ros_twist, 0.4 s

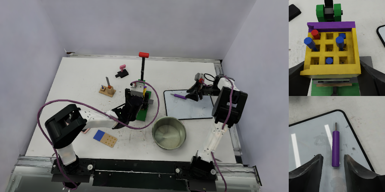R 426 -298 71, 26 90 -36, 96 -29 -1, 32. L 363 -8 127, 95 -17 -27, -19 -98 -4, 67. Camera -152 -48 935, 54 1 -84, 3 -100 1

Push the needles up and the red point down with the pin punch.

right_twist: {linear: {x: 0.000, y: 0.000, z: 0.000}, angular: {x: 0.00, y: 0.00, z: 0.00}}
right_gripper: {position: 0.032}
left_twist: {linear: {x: 0.005, y: 0.001, z: -0.030}, angular: {x: -0.06, y: 0.05, z: 0.03}}
left_gripper: {position: 0.026}
